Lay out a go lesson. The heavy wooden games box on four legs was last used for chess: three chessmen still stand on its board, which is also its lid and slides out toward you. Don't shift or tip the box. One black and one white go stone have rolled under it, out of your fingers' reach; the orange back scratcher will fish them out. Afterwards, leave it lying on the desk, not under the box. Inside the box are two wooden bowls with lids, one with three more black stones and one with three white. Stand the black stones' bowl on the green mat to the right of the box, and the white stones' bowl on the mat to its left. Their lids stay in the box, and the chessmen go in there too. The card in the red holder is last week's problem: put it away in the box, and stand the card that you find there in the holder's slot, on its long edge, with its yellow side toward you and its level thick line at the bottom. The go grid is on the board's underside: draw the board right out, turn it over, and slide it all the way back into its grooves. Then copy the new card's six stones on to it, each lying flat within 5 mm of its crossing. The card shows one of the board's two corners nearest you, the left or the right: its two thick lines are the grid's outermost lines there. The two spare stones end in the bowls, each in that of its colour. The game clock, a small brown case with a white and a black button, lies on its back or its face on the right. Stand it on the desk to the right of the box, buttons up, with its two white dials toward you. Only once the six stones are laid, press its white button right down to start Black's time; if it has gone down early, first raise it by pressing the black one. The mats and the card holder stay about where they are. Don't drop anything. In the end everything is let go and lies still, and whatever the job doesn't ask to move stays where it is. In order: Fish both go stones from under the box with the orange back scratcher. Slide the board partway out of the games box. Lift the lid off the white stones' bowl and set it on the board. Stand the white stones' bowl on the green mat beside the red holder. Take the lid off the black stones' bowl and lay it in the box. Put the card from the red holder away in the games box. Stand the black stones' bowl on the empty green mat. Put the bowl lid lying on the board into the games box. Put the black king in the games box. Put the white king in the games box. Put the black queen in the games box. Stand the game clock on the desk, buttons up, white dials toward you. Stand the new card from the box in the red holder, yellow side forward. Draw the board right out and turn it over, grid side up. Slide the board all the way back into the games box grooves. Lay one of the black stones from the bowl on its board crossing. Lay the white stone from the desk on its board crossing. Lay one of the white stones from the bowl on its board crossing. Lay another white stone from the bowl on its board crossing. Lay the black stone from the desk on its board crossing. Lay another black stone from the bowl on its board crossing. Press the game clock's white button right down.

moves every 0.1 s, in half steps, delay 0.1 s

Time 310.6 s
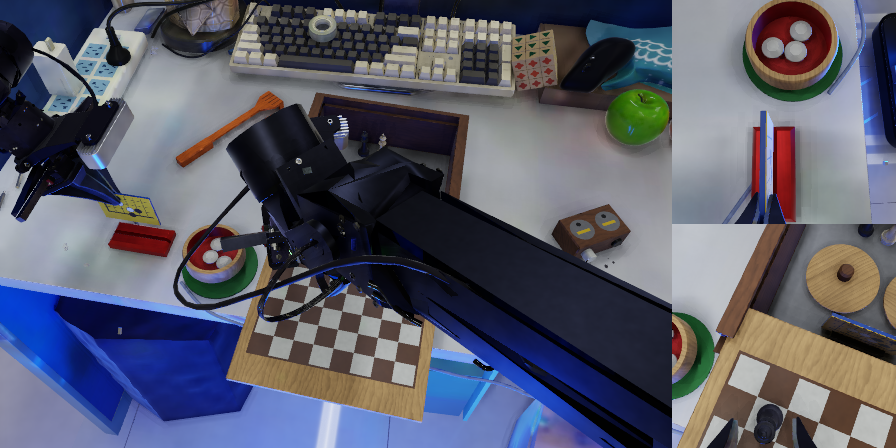C554 R490622338490581558598500518025 L434632354556582489481500402003

R498500502500498500475
R500500500500500500487
R500500500500500500491
R500500500500500500491
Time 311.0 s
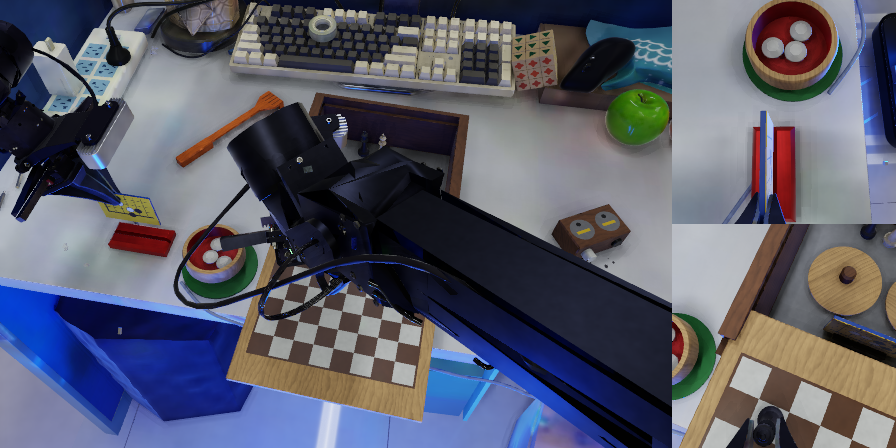C554 R490622338489581558598500518010 L434632354556582489481500402003

R500500500500500500491
R500488500
R500476500
R502464498
R503458496
R503470496
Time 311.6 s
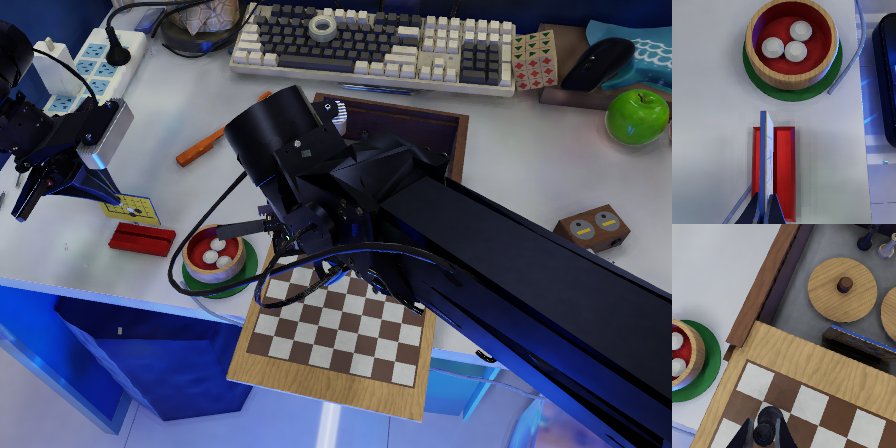C554 R490617339489580559598500518010 L434632354556582489481500402003

R503486496
R503498496
R503496496
R504496498
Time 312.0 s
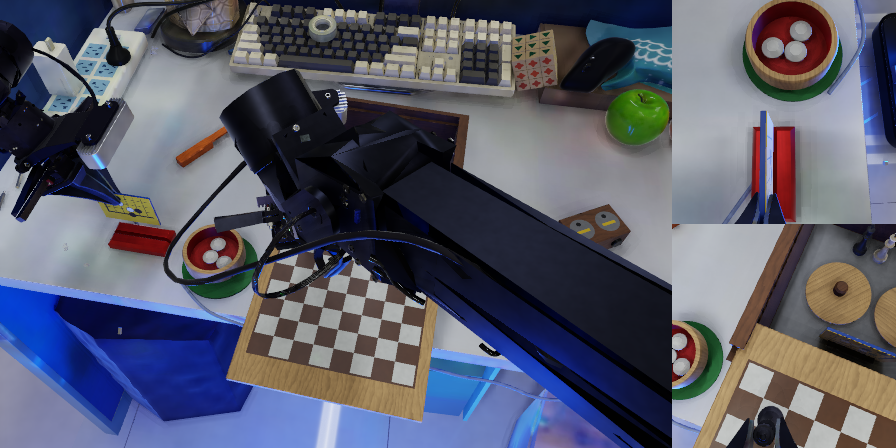C554 R490615339489581558598500518010 L434632354556582489481500402003

R502496498
hold
hold
hold
hold
